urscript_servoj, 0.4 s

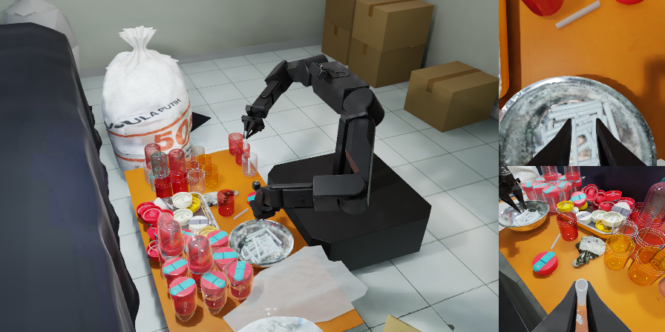R joints 7 65 25 -126 -54 0 16, 318 -205 206, 65 64 -41, 68 -73 -6, 9. L joints 53 -50 -70 84 47 -53 -46, 418 231 107, 7 -35 -93, -100 -4 -6, 25. Camera 920 1478 1268, -28 -77 -56, -94 35 0
servoj([0.1287, 1.1323, 0.4395, -2.2032, -0.9373, 0.0006, 0.2734]) # right
rq_move(233) # right
servoj([0.9303, -0.8781, -1.2196, 1.4670, 0.8237, -0.9268, -0.7982]) # left
rq_move(192) # left

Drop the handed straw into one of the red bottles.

servoj([0.3081, 1.3145, 0.3581, -2.1663, -0.9879, -0.0123, 0.1005]) # right
rq_move(238) # right
servoj([1.0585, -0.7851, -1.3087, 1.2557, 0.7931, -1.0950, -0.9160]) # left
rq_move(190) # left
